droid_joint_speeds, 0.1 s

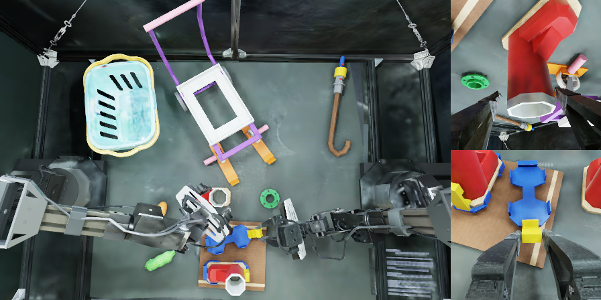R joints 16 11 60 3 -42 -2, -109 -82 49, -22 84 -50, 97 26 1, 22. L joints -12 12 19 28 48 105, -17 39 103, 29 -29 -91, 71 71 0, 59. Camera 3 7 866, 15 2 -99, 1 -100 -1

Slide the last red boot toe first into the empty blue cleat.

[0.00, 0.00, 0.00, 0.00, 0.00, 0.00, 1.00, 0.03, 0.05, 0.01, 0.03, -0.07, -0.02, 0.00]
